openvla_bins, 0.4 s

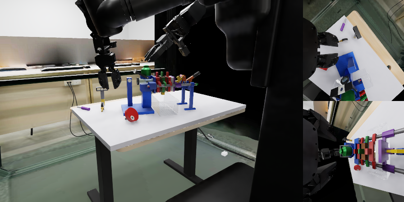R -31 -186 958, -69 72 3, 23 26 -94, 82. L -196 -70 957, 10 90 43, 99 -4 -15, 28. Camera 313, 0 -96 -26

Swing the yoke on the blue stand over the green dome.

128 128 128 128 128 128 254 103 143 147 114 99 130 87
